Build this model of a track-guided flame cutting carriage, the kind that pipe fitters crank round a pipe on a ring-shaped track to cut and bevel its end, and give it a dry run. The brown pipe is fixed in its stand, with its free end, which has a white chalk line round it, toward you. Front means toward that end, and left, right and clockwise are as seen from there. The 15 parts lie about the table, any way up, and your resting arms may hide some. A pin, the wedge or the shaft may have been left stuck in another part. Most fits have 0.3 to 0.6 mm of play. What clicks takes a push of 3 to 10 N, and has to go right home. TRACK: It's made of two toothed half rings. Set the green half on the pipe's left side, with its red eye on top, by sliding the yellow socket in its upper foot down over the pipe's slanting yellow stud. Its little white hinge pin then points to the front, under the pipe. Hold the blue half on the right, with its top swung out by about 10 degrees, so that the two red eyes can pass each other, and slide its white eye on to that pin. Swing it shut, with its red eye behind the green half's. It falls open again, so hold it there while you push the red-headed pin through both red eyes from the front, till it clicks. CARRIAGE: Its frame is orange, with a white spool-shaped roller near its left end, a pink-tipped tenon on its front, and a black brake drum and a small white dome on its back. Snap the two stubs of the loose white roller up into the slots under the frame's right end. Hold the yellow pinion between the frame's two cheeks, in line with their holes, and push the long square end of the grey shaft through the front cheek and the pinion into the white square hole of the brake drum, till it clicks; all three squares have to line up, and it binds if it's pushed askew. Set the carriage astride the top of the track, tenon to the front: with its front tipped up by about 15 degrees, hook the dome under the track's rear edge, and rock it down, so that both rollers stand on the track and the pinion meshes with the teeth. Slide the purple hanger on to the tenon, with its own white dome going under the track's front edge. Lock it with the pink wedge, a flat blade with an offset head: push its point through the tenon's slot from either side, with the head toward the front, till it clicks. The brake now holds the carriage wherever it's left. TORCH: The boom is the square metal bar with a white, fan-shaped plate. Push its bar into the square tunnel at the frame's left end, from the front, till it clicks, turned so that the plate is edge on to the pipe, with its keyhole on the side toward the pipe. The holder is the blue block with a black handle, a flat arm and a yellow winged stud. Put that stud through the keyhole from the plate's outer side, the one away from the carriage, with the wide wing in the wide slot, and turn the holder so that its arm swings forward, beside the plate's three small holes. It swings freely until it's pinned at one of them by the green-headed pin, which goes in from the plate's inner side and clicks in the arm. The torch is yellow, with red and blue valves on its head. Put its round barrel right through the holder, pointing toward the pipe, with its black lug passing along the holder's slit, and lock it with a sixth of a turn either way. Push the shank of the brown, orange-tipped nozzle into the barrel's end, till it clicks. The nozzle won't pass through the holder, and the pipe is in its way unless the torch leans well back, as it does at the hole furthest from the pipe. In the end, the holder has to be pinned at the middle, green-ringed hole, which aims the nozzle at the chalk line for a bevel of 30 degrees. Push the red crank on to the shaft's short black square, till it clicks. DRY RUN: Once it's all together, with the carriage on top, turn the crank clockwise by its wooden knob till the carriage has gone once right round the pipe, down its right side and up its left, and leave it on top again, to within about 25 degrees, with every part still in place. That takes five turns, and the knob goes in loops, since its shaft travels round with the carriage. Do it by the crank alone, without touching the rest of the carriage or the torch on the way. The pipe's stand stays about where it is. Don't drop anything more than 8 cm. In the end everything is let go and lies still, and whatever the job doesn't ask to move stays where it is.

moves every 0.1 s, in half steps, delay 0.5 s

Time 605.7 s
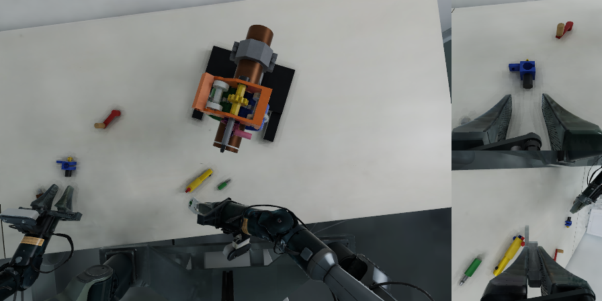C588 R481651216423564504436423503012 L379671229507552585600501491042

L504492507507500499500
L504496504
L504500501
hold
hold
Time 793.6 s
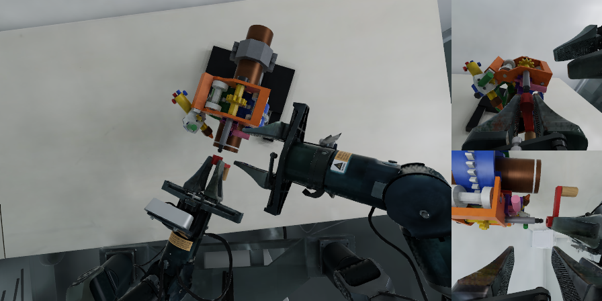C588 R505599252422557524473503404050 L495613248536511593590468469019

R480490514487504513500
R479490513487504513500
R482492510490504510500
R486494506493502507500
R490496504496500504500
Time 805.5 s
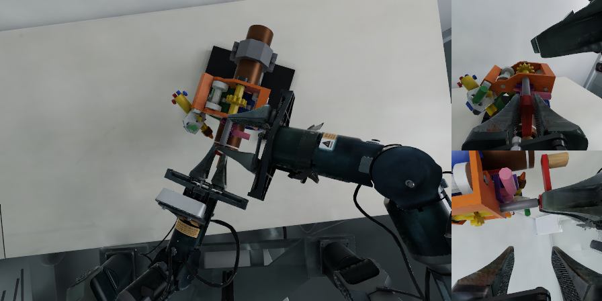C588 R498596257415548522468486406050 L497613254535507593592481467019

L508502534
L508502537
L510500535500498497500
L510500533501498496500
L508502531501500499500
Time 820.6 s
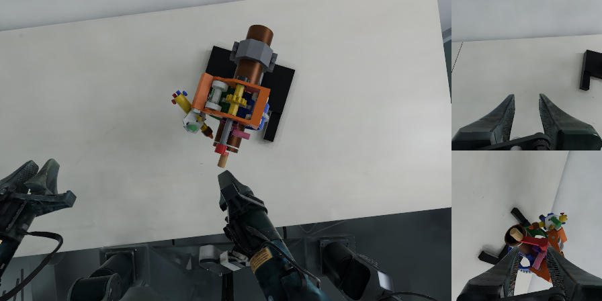C588 R498608239461566564463425555037 L417606247493566575600502508034

R493534501511490483500
R494532503506496489500
R497532503504498490500
R497530503503500492500
R499528501503502494500
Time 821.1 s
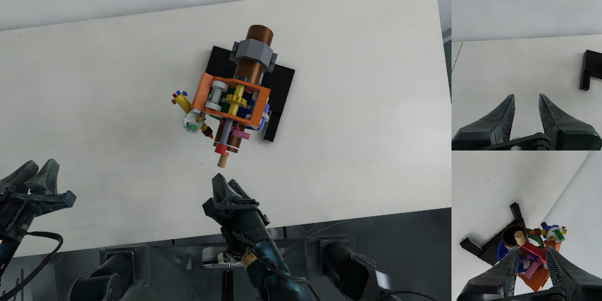C588 R496614238462563568439428533037 L417606247493566575600502508034

R499528501503502494500
R499528501503502494500
R499526501500502494500
R499520501
R499514501
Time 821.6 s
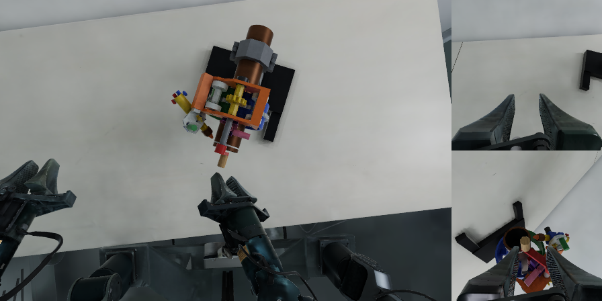C588 R495619239464562569430433524037 L417606247493566575600502508034

R500510500
R500510500
R500510500
R500510500
R500508500
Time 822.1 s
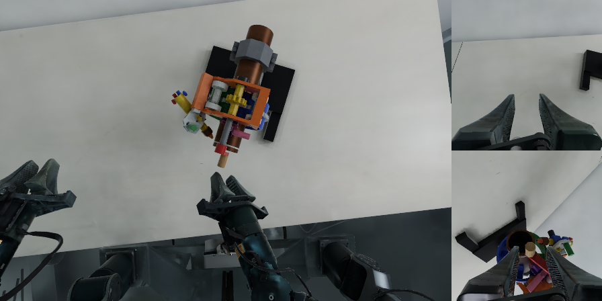C588 R495622239465562570428435522037 L417606247493566575600502508034

R501504501
hold
hold
hold
R499504510501500499500
R497508517
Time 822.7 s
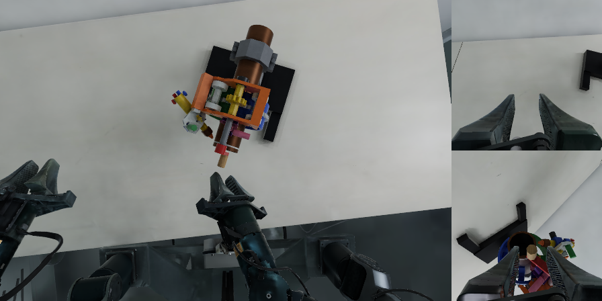C588 R495624239466563570428435523037 L417606247493566575600502508034

R497510523501498501500
R497508525
R497506520
R497506517
R499506516
R499508518500498500500
R499504516
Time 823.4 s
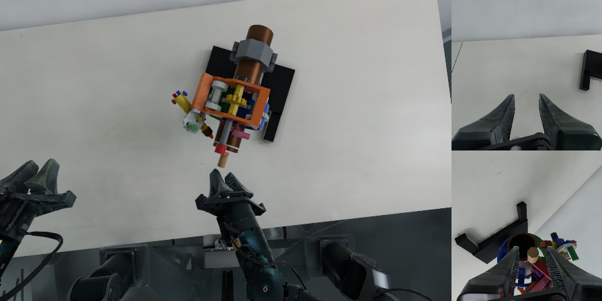C588 R494625241466563570427435522037 L417606247493566575600502508034

R499502513
R500500511
R500500511
R500500511
R500498508
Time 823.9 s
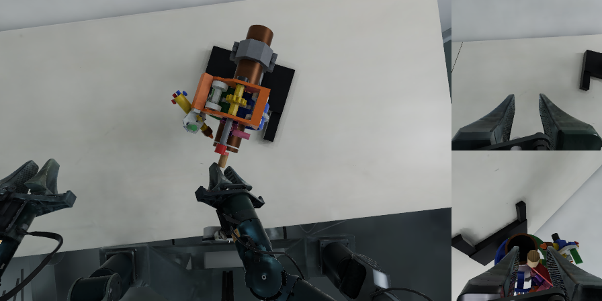C588 R494627244466562570427435522037 L417606247493566575600502508034

R499498507
R499498504
R499498504
R499496504500500503464
R499496504499500501464
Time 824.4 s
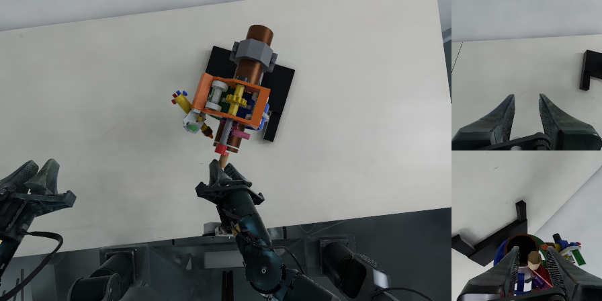C588 R494628245466563570427435522037 L417606247493566575600502508034

R500498503500500500479
R500498503500500500486
R500498503499502501486
R500498503499500501486
hold
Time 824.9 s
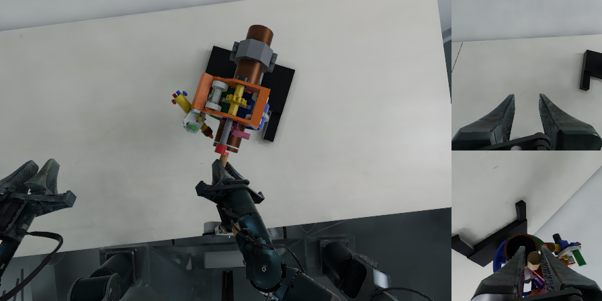C588 R494628246465563570427435522018 L417606247493566575600502508034

hold
hold
hold
R500496503
R499492504
